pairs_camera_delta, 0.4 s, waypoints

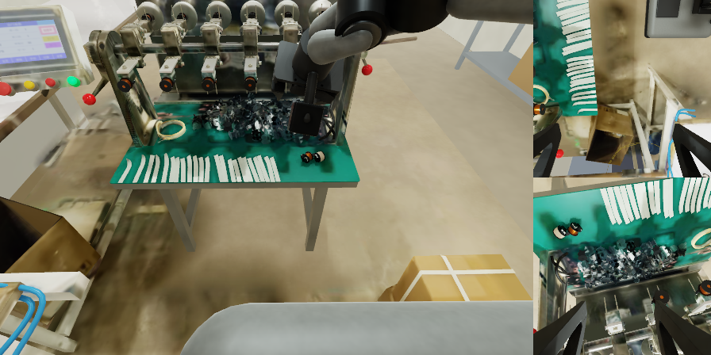R 51 -145 476, -16 23 96, -98 -16 -12, 53. L -115 -263 339, 3 73 68, -1 68 -73, 89. Base. Camera 534, -1 -70 -71

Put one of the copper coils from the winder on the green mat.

R: position x=+0 y=+0 z=+0 rotation rx=-0.2 ry=+0.0 rz=+0.1 grip=+1 | L: position x=+0 y=+0 z=+0 rotation rx=+0.4 ry=+0.0 rz=+0.1 | base forward=+18 left=+9 turn_left=+0.0
